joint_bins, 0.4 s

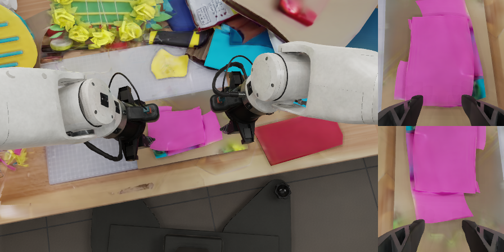R joints 17 -54 -49 -104 57 18 29, 352 -75 58, -6 36 -93, 99 15 0, 40. L joints 150 59 -114 -116 -80 13 -9, 332 91 60, 5 -37 -93, -99 -12 0, 40. Camera 142 -3 893, 23 1 -97, 0 -100 -1

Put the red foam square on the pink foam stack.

134 139 120 124 119 121 133 123 133 134 119 127 115 134 137 122
